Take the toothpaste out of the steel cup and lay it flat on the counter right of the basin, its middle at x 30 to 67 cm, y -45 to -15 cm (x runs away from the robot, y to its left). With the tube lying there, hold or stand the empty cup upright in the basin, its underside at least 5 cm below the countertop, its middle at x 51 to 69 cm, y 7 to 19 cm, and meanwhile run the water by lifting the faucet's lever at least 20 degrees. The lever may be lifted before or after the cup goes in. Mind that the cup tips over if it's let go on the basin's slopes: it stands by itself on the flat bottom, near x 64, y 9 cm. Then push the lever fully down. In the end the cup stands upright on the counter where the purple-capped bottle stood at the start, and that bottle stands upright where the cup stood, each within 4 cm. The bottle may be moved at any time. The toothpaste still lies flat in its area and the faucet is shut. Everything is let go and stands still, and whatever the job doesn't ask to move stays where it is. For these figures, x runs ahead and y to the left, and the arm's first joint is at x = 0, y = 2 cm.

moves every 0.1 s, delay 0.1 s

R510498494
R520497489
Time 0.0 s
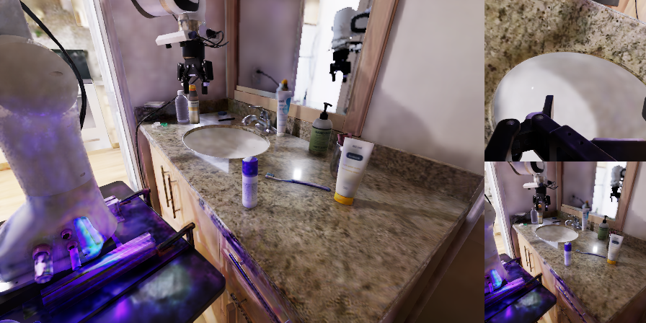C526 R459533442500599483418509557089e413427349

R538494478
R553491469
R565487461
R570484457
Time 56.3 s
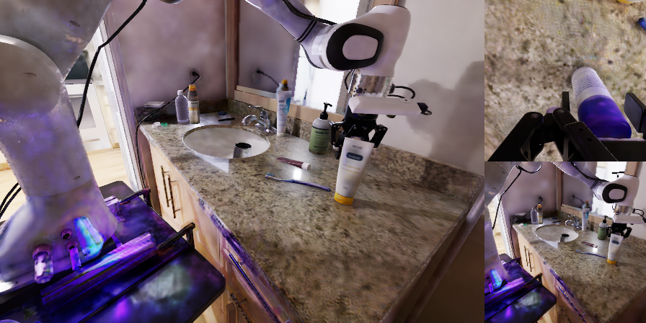C526 R576565385499600499401499511066e466457372

R503491502
R503479502
R501469500
R498453499
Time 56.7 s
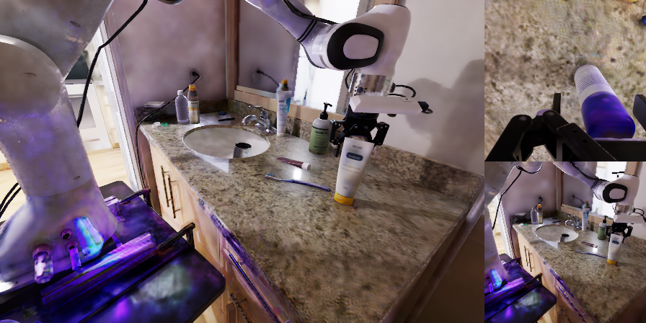C526 R578563386500600500401500510074e466457371

R494439498
R477442507500501501500
R461450518502502501500
R442470531503503501500
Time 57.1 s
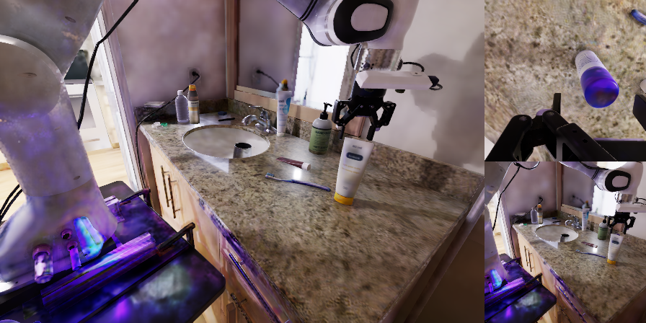C526 R578551388501600502400500510074e464453370

R426487540504503502500
R416498545504503502500
R414502546505503501500
R415503544505503501500
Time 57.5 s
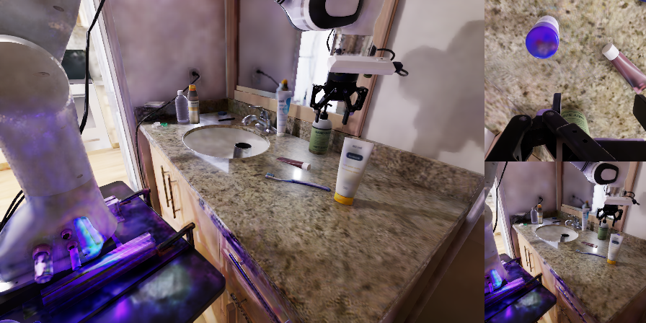C526 R565544400499600507401498512074e453444368

R416501542506504500500
R419502542506504500500
R420504542506504500500
R423509544506503500500
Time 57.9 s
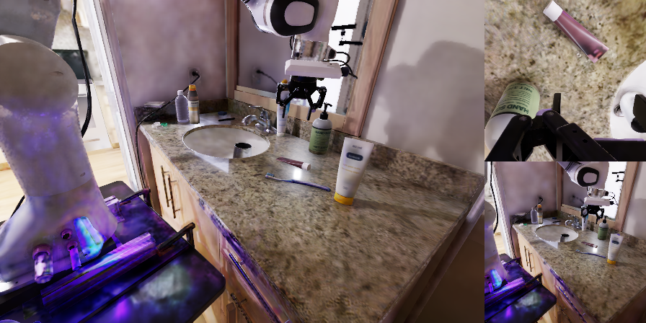C526 R540545419497599514401495514074e441436364

R425513545506503500500
R429519547507503500488
R433523549507504501488
R438529550507504501480
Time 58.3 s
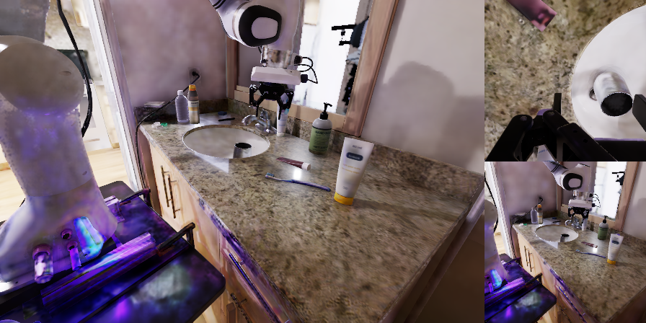C526 R521550436497598520401494515068e435433363

R442532551507505501491
R447537551507505501483
R452543552506505500491
R463547546504504500487
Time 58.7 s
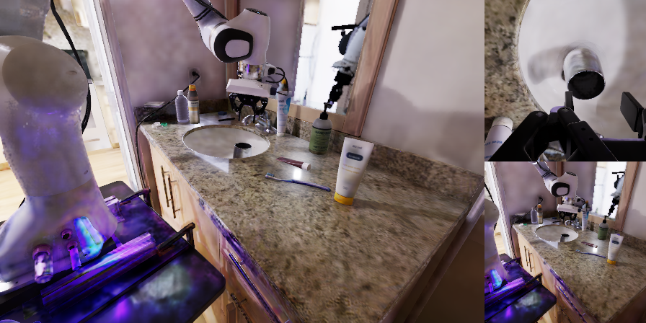C526 R503558453496596528402491517049e432434367

R472550540503503500495
R485550533501503500495
R495549530
R502543525
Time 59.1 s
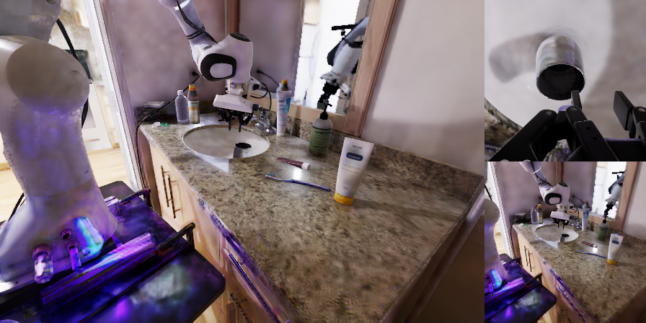C526 R493572465495595531403489519040e434439377

R505537521
R506525513
R505514508
R504505503
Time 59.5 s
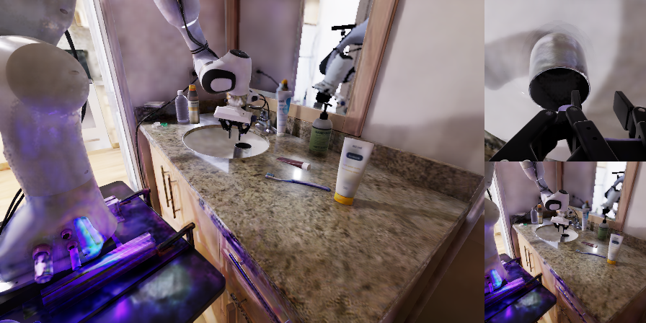C526 R493582471495595530403489520040e437446385

R503500502
R501499501
hold
hold
